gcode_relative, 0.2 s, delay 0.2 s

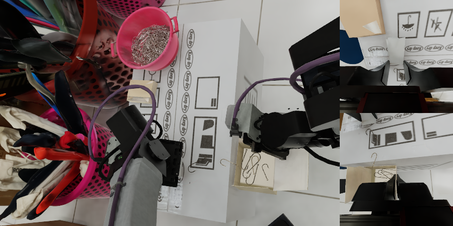R 188 70 -35, 57 65 -51, 68 -72 -15, 2. L 262 234 20, 32 34 -88, 69 -72 -4, 42. Camera 0 5 697, 46 20 -86, -55 -70 -46

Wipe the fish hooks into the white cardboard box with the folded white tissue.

T1 G91 G1 X0.0 Y0.0 Z0.0 A0.0 B0.0 C0.0 S0.3
T2 G91 G1 X-7.7 Y-8.1 Z-0.5 A0.0 B0.0 C0.0 S0.0
